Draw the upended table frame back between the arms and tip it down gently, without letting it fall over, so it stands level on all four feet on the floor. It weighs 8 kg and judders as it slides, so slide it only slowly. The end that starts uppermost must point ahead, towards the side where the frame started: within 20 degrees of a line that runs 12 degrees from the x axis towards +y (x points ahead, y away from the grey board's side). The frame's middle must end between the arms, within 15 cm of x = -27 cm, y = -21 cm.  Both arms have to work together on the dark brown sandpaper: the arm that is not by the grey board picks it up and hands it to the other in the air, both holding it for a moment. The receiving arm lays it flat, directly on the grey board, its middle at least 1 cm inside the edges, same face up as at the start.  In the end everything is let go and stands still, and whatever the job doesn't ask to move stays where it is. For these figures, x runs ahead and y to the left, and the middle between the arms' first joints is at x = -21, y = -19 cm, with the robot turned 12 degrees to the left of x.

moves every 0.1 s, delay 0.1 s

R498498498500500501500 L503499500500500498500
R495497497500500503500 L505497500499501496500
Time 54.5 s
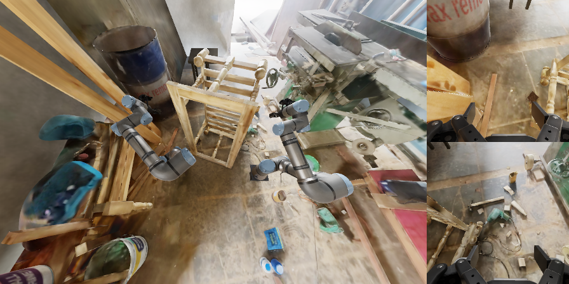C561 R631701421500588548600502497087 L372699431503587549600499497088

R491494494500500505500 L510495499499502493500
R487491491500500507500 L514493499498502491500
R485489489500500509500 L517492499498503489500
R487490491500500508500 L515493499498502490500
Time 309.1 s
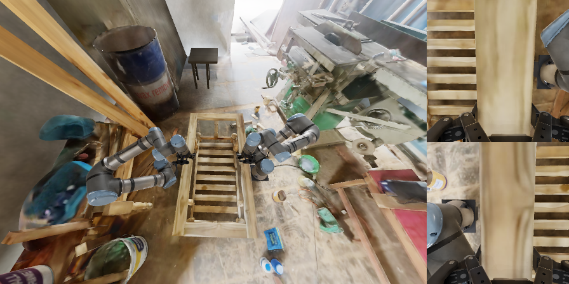C561 R560731334502600495400502502070 L448731336501600501400501502073

R497486500 L503491501
R497483500 L503486501
R497481500 L503481501
R497476500 L503476501
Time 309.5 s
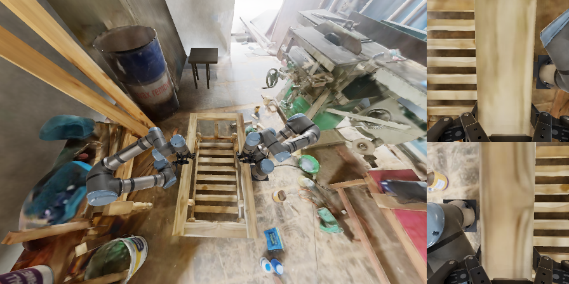C561 R559729334503600495400503502070 L448731336501600501400501502073

R497475500 L503473501
R497476500 L503473501
R497482500 L503479500
R497487500 L503485500
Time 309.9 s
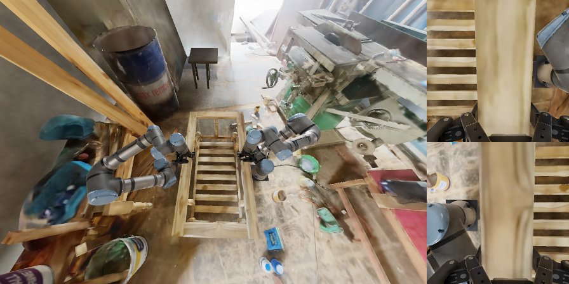C561 R559724334503600495400503502070 L448726336500600501400500502073

R497492500 L503490500
R497495500 L503493500
R497497499 L503494500
R497498499 L503495500
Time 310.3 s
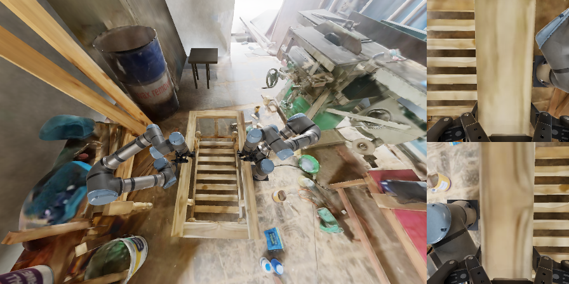C561 R559722334503600495400503501070 L448724336500600501400500502073

R497498499 L503495500
R497498499 L503495501
R497498499 L503496501
R498498499 L503496501
R498499499 L503496501
R498499500 L503496501
R498499500 L503496501
R498499500 L503496500
R498499500 L503496500
R498499500 L503496500
R498499500 L503496500
R498499499 L503496500
R498499499 L503496500
R498499499 L503496500
R498499499 L503496501
R498499500 L503496501
R498499500 L503496501
R498499500 L503496501
R498499500 L503496501
R498499500 L503496500
R498499499 L503496500
R498500499 L503497500
R497501499 L503498500
R497503499 L503499501
R497504500 L504500501
R497505500 L504501501
R498506500 L504502501
R497506499 L504502501
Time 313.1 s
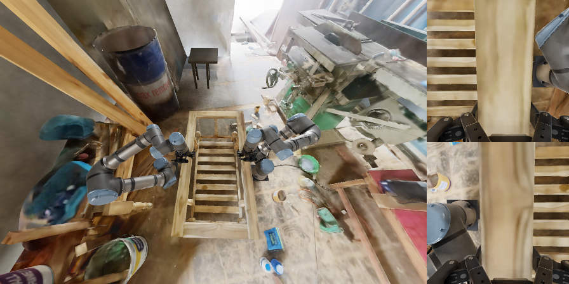C561 R559722334503600495400503502070 L448724336500600501400500502073

R497507499 L504503501
R497507499 L504503501
R497507499 L504503501
R497507499 L504502501
